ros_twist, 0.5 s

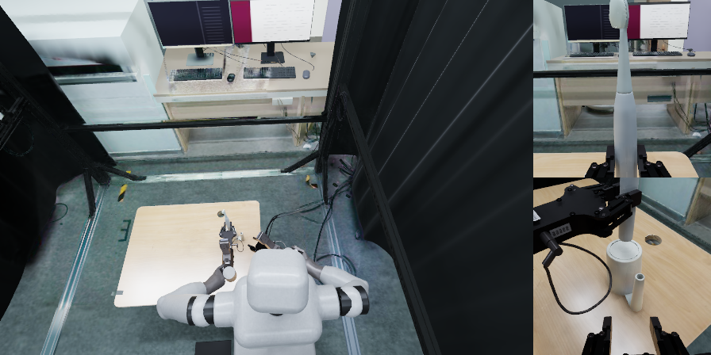R 386 92 119, 50 73 -47, 82 -57 0, 41. L 468 219 195, 100 2 7, 2 -100 1, 23. Camera -128 26 1499, 56 -2 -83, -6 -100 -1

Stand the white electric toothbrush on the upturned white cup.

right_twist: {linear: {x: 0.000, y: 0.000, z: 0.000}, angular: {x: 0.00, y: 0.00, z: 0.00}}
right_gripper: {position: 0.042}
left_twist: {linear: {x: 0.000, y: -0.001, z: -0.004}, angular: {x: 0.00, y: -0.05, z: -0.02}}
left_gripper: {position: 0.000}
